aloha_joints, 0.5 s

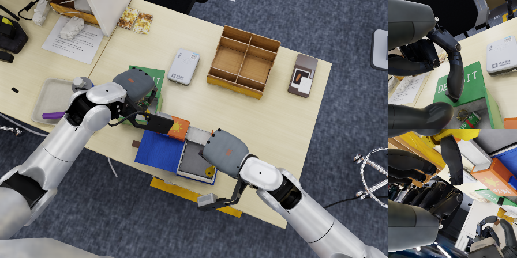R joints -41 -18 68 -92 55 25 -15, 331 -25 128, 15 10 -98, 24 96 13, 6, tips 22 91 49, 6 129 125, -22 86 78, -43 102 81, -63 119 75. L joints -25 11 -21 -92 -61 -54 5, 434 199 142, -1 0 -100, -95 31 1, 11, tips 21 -61 65, 13 -125 131, -18 -102 59, -38 -117 64, -56 -130 67. Camera 195 -10 851, 28 9 -96, 29 -96 0
[-0.441, 0.190, -0.359, -1.607, -1.060, -0.942, 0.095, 0.10, 0.021, -0.061, 0.065, 0.013, -0.125, 0.131, -0.018, -0.102, 0.059, -0.038, -0.117, 0.064, -0.056, -0.130, 0.067, -0.718, -0.314, 1.190, -1.601, 0.956, 0.440, -0.264, 0.06, 0.022, 0.091, 0.049, 0.006, 0.129, 0.125, -0.022, 0.086, 0.078, -0.043, 0.102, 0.081, -0.063, 0.119, 0.075]

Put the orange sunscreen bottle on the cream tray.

[-0.334, -0.125, -0.400, -1.544, -1.256, -0.859, 0.526, 0.81, 0.020, -0.057, 0.056, 0.017, -0.164, 0.142, -0.018, -0.102, 0.059, -0.038, -0.117, 0.064, -0.056, -0.130, 0.067, -0.718, -0.315, 1.192, -1.600, 0.956, 0.439, -0.263, 0.00, 0.022, 0.091, 0.049, 0.006, 0.129, 0.125, -0.022, 0.086, 0.078, -0.043, 0.102, 0.081, -0.063, 0.119, 0.075]
